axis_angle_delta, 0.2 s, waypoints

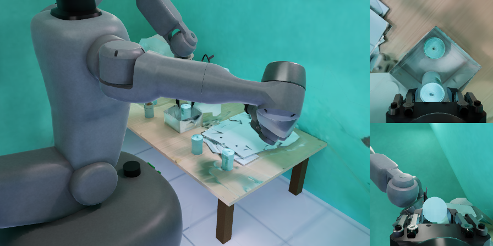R 476 -25 272, 10 97 23, 91 0 -42, 41. L 451 170 66, 12 12 -99, -71 71 0, 51. Camera -324 -901 755, 51 70 -50, 81 -59 -1

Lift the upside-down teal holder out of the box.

right position: 0.0 0.0 0.0; rotation: -0.85 -0.53 -0.01 0.1; gripper: 0.0
left position: 0.1 0.1 -0.3; rotation: 0.88 -0.47 -0.06 0.2; gripper: 5.0
